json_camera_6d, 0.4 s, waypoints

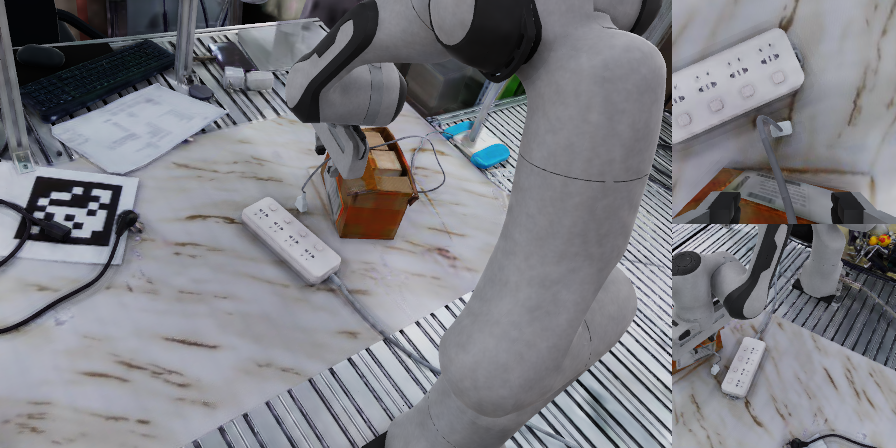R -17 -122 1092, -24 68 69, -39 -72 58, 50. Camera 815, 24 -68 -69
{"arm": {"position": [-0.017, -0.122, 1.092], "rotation": [-0.890, 0.127, -0.438, -0.386, -0.720, 0.577], "gripper": 0.050}}

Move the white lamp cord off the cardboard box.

{"arm": {"position": [-0.018, -0.123, 1.094], "rotation": [-0.892, 0.126, -0.434, -0.383, -0.720, 0.578], "gripper": 0.043}}
